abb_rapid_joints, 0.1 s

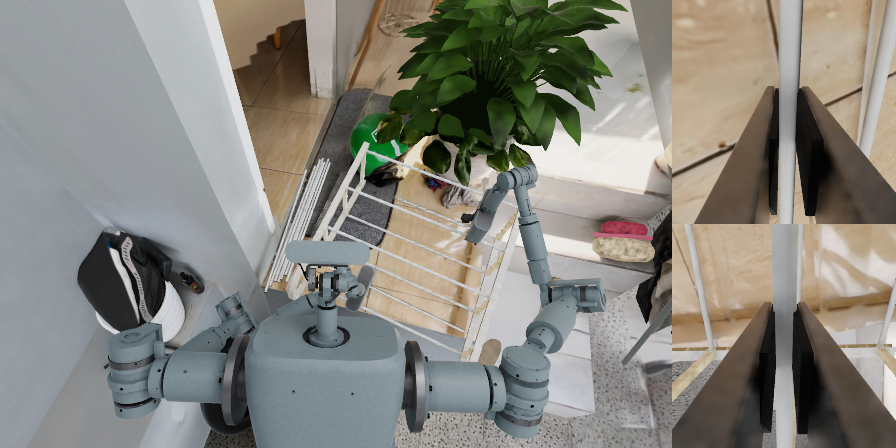R joints 2 49 69 -92 54 122 -45, 520 -451 233, 0 1 -100, 91 -41 0, 7. L joints 2 105 148 72 -11 -84 54, 422 -114 25, 44 -18 -88, 79 -38 47, 8. Camera -128 -29 1364, 52 2 -86, 4 -100 -1
T_ROB_R: MoveAbsJ [2.2,49.2,69.4,-92.4,54.1,122.4,-44.6], vmax, fine, tool0;
T_ROB_R: g_MoveTo 7.2;
T_ROB_L: MoveAbsJ [1.5,104.7,148.0,71.7,-11.2,-83.8,53.8], vmax, fine, tool0;
T_ROB_L: g_MoveTo 8.1;

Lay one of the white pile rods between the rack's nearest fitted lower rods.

T_ROB_R: g_MoveTo 0.0;
T_ROB_L: g_MoveTo 0.0;
